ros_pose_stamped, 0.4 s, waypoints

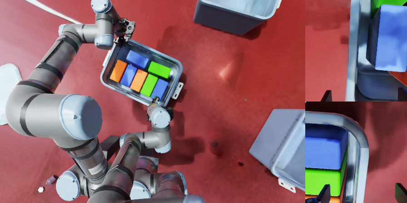R 360 -147 329, 6 21 -98, -97 24 -1, 88. L 757 47 331, -2 -9 -100, -97 24 0, 88. Camera 428 -198 1190, -4 5 -100, 11 -99 -6
right_pose: {position: {x: 0.3600, y: -0.1469, z: 0.3288}, orientation: {x: -0.613, y: 0.782, z: 0.064, w: 0.090}}
right_gripper: {position: 0.0876}
left_pose: {position: {x: 0.7573, y: 0.0471, z: 0.3310}, orientation: {x: 0.617, y: -0.786, z: 0.030, w: 0.039}}
left_gripper: {position: 0.0876}

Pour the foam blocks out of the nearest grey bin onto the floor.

right_pose: {position: {x: 0.3588, y: -0.1486, z: 0.3164}, orientation: {x: -0.597, y: 0.794, z: 0.067, w: 0.095}}
left_pose: {position: {x: 0.7676, y: 0.0437, z: 0.3142}, orientation: {x: 0.600, y: -0.799, z: 0.026, w: 0.038}}
